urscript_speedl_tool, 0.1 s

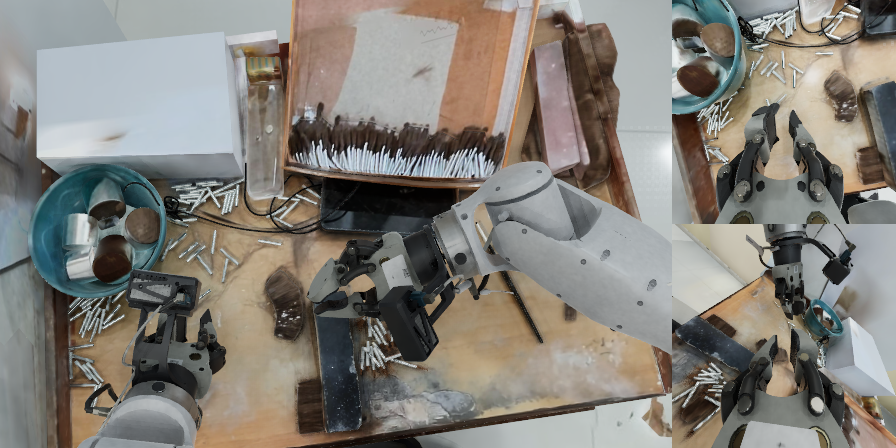R -20 721 92, -91 21 -35, -41 -50 76, 17. L -167 783 77, 3 75 66, 99 6 -11, 12. Camera 837, 0 97 24, 100 0 0

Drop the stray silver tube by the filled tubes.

speedl(in_tool([0.000, 0.000, 0.000, 0.00, 0.00, 0.00]), a=5) # right
rq_move(221) # right
speedl(in_tool([-0.023, -0.034, 0.025, 0.20, -0.27, -0.43]), a=5) # left
rq_move(228) # left
